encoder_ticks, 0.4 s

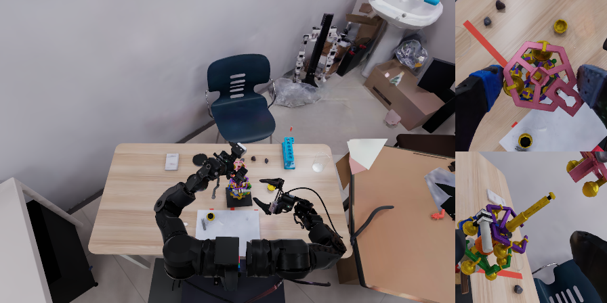R joints 18 48 -43 71 -13 4 59, 307 -91 231, 40 92 2, 58 -27 76, 79. L joints -60 -24 47 98 -56 11 80, 368 -15 323, 46 -46 -76, -70 -72 1, 59. Camera -139 9 1249, 53 2 -85, 1 -100 -2
2254,2589,1553,2860,1905,2092,2718,79,1362,1779,2581,3162,1413,2177,2953,59

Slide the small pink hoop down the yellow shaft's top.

2254,2589,1553,2860,1905,2092,2718,80,1338,1757,2641,3158,1376,2195,2901,18
